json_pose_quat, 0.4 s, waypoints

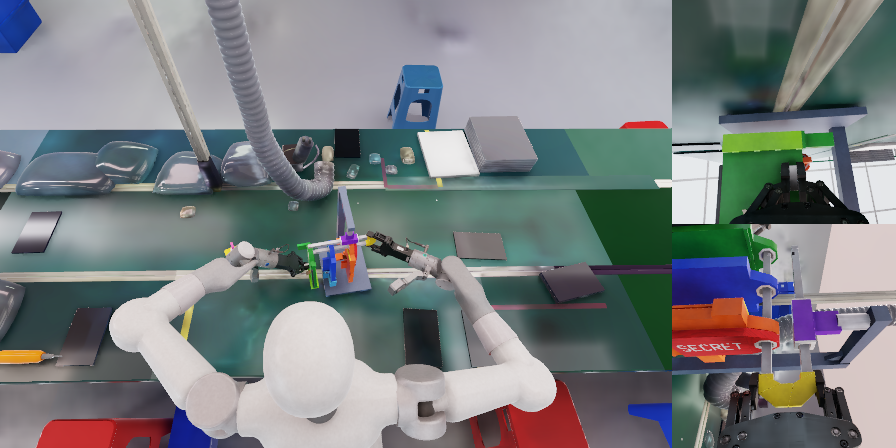R 477 -166 267, 47 88 0, -1 0 100, 54. L 479 54 91, 14 -74 -65, 98 17 2, 7. Camera -97 -16 1244, 55 -3 -84, -4 -100 2
{"right": {"position": [0.477, -0.166, 0.267], "rotation": [0.176, 0.171, 0.686, 0.686], "gripper": 0.054}, "left": {"position": [0.479, 0.054, 0.091], "rotation": [0.325, 0.588, 0.693, -0.261], "gripper": 0.007}}

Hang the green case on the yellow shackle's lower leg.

{"right": {"position": [0.478, -0.166, 0.267], "gripper": 0.013}, "left": {"position": [0.482, 0.028, 0.093], "rotation": [0.322, 0.587, 0.695, -0.262], "gripper": 0.000}}
